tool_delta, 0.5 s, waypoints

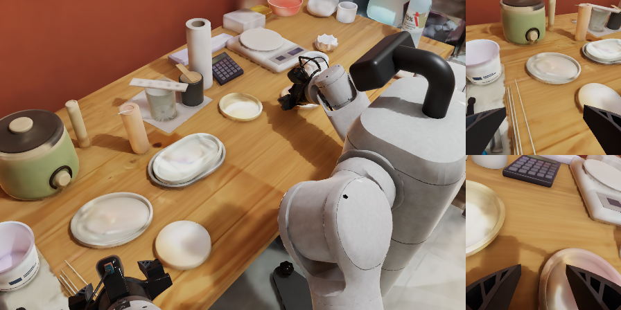R 171 772 1082, -40 59 70, 71 -28 65, 45. L -189 633 374, -37 56 74, 89 -3 46, 90. Camera 810, 0 69 73, 100 -1 0

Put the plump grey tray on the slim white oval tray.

R499503500500500501499 L517479556479485551500
